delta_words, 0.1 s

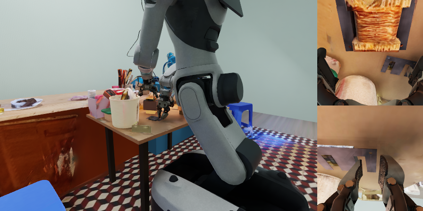R 18 329 1045, -18 97 -14, 84 8 -53, 25. L -72 227 1194, 5 98 21, 96 1 -29, 121. Camera 352, 0 23 97, 100 0 0

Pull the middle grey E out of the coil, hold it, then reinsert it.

R right 1 up 15 tipaway 0 open 2 L right 9 down 27 away 16 tipnear 4 tipleft 1
